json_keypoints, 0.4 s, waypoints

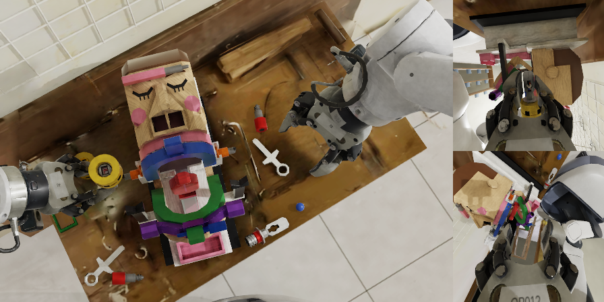R 362 -153 320, -2 42 -90, -83 -52 -22, 64. L 417 137 174, 5 -77 -64, 100 0 8, 22. Camera 175 1 1114, 25 -6 -97, -25 -97 0
{"right": {"points": [365.3, -204.2, 428.3, 397.1, -131.7, 328.9, 327.7, -174.9, 310.5]}, "left": {"points": [410.7, 228.6, 251.3, 437.9, 136.8, 176.0, 396.1, 136.6, 172.8]}}

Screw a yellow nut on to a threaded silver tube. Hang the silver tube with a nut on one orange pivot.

{"right": {"points": [366.5, -203.9, 429.3, 398.9, -131.0, 330.3, 328.9, -174.4, 311.4]}, "left": {"points": [409.2, 218.3, 244.7, 429.2, 126.4, 168.8, 400.9, 126.3, 166.7]}}
